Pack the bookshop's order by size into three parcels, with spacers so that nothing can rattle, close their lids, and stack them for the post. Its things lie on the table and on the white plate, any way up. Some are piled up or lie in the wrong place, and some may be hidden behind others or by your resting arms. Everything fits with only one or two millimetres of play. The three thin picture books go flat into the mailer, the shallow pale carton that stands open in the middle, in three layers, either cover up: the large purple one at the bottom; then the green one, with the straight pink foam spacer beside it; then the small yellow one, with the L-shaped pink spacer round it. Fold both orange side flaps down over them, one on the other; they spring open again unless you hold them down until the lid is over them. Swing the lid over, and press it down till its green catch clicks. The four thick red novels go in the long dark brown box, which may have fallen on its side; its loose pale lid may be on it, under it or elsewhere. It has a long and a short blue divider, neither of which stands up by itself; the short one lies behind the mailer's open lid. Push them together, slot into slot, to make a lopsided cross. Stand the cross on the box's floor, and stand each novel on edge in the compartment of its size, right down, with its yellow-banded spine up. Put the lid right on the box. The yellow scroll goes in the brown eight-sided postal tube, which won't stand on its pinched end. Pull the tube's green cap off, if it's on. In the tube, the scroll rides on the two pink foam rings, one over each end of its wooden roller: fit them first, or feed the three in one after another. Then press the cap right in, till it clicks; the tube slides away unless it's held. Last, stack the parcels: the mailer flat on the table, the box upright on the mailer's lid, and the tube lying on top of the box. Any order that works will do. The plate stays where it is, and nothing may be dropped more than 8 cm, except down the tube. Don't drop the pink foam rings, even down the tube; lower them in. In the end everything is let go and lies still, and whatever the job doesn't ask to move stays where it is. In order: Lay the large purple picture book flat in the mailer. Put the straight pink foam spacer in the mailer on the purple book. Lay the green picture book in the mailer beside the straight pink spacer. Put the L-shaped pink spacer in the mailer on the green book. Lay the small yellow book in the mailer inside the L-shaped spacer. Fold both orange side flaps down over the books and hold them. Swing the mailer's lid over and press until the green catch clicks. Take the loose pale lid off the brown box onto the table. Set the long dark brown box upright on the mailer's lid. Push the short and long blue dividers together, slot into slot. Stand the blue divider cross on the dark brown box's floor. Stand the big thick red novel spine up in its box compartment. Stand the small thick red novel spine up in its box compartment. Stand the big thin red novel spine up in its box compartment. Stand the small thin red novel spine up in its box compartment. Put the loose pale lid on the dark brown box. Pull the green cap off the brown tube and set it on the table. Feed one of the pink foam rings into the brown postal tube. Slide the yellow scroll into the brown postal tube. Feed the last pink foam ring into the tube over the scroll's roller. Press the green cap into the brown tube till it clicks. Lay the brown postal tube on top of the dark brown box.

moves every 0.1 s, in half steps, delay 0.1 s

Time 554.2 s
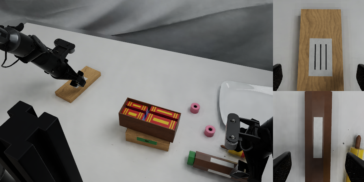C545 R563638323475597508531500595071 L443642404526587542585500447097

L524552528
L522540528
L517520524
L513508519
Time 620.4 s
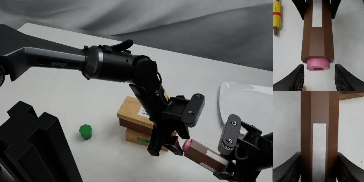C545 R549626314459589521545500589042 L528621324548585479452505412039

L487502506
L491504503
L492504501
L494504500
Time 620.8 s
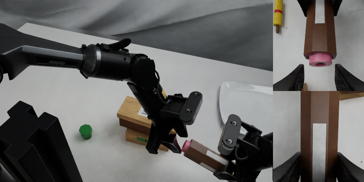C545 R549626314459589521545500589042 L527621325548585479453505412039

L496502499
hold
hold
hold
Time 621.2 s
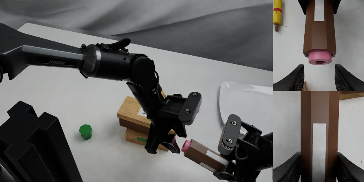C545 R549626314459589521545500589042 L527621325547586479453505412039

L502500499500500500472
L500500500500500500472
L500500500500500500484
hold
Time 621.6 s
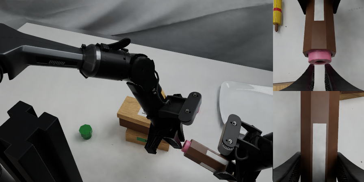C545 R549626314459589521545500589042 L527622325547586479452505412013

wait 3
L509502495
L516502490
L523504486
L526506485
